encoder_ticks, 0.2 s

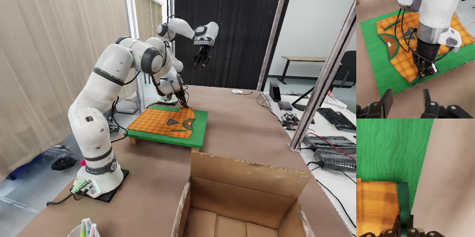R joints 53 37 23 -100 -53 149 -79, 230 184 132, 31 32 -90, -23 94 25, 12. L joints -49 -37 24 -139 -20 106 91, 301 289 420, -22 -52 -82, -92 40 0, 44. Camera 456 -922 649, -22 84 -49, 97 25 0
2649,2469,2314,909,1444,3741,1155,12,1493,1626,2326,464,1818,3259,3079,44

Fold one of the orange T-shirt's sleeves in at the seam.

2668,2323,2219,737,1224,3924,1446,0,1493,1626,2326,464,1818,3259,3079,44
